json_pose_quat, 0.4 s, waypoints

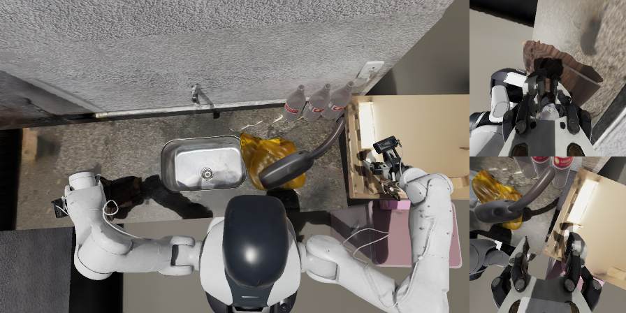R 347 -458 302, 53 27 -80, 40 -92 -5, 74. L 178 648 220, -15 39 -91, 94 33 -1, 9. Camera 154 -5 1357, 18 6 -98, 2 -100 -6
{"right": {"position": [0.347, -0.458, 0.302], "rotation": [0.085, -0.931, -0.186, -0.304], "gripper": 0.074}, "left": {"position": [0.178, 0.648, 0.220], "rotation": [0.176, -0.566, -0.796, -0.118], "gripper": 0.009}}

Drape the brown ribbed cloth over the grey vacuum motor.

{"right": {"gripper": 0.075}, "left": {"position": [0.174, 0.632, 0.254], "rotation": [0.165, -0.589, -0.780, -0.128], "gripper": 0.000}}
